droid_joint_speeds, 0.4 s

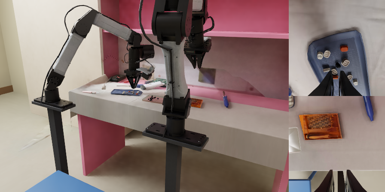R joints 6 69 71 -73 2 5, 247 -291 197, 32 -1 -95, 0 -100 1, 18. L joints -39 122 96 -65 0 47, 315 62 43, -1 2 -100, -100 -8 1, 11. Camera -660 -584 373, 81 49 -31, 51 -86 0

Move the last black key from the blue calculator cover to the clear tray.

[0.00, 0.00, 0.00, 0.00, 0.00, 0.00, 0.83, 0.00, 0.00, -0.01, 0.01, 0.00, -0.04, 0.90]
